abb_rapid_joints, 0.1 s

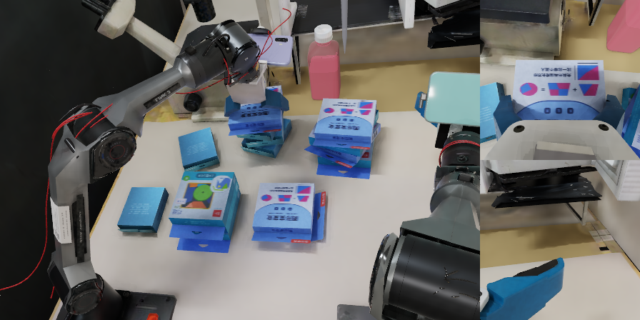R joints -19 61 -18 -13 -23 148, 370 -379 166, 93 -24 -29, -25 -97 1, 128. L joints -40 120 -111 25 67 84, 444 26 111, 50 4 -86, 9 -100 0, 117. Camera -256 -188 761, 62 26 -74, 16 -97 -21
T_ROB_R: MoveAbsJ [-19.4,61.4,-18.2,-13.3,-22.6,148.0], vmax, fine, tool0;
T_ROB_R: g_MoveTo 127.9;
T_ROB_L: MoveAbsJ [-40.0,120.4,-111.4,25.0,66.8,84.2], vmax, fine, tool0;
T_ROB_L: g_MoveTo 117.1;

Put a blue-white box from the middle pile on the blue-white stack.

T_ROB_L: MoveAbsJ [-50.1,109.0,-99.0,27.3,67.4,76.1], vmax, fine, tool0;
T_ROB_L: g_MoveTo 80.2;
